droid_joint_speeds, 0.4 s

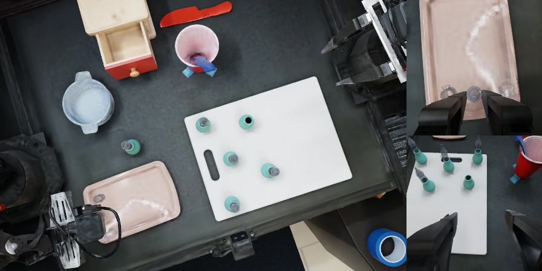R joints 6 -68 59 -2 49 2, -15 -263 220, -5 76 -65, 100 7 0, 61. L joints -59 -23 63 29 39 -76, -147 300 51, -3 -38 -93, -100 7 0, 19. Camera -106 25 753, 8 -3 -100, -32 -95 0

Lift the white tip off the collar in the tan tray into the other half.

[0.00, 0.00, 0.00, 0.00, 0.00, 0.00, 0.00, -0.07, 0.23, -0.01, 0.16, -0.16, -0.26, 0.82]
